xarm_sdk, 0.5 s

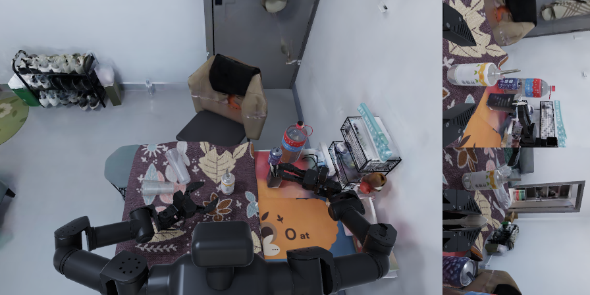R 506 -298 154, 50 85 -16, 86 -51 0, 23. L 411 23 146, 63 -73 -26, -76 -65 0, 95. Camera -90 5 1245, 55 -2 -83, -3 -100 1
right.set_servo_cartesian([506.0, -298.0, 153.7, -178.8, -81.0, 58.5])
right.set_gripper_position(183)
left.set_servo_cartesian([410.9, 22.9, 146.0, -179.1, -74.9, -50.3])
left.set_gripper_position(748)

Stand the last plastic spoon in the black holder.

right.set_servo_cartesian([504.7, -298.0, 145.1, -177.5, -80.9, 57.3])
right.set_gripper_position(0)
left.set_servo_cartesian([411.0, 22.9, 145.9, -179.1, -74.9, -50.3])
left.set_gripper_position(749)
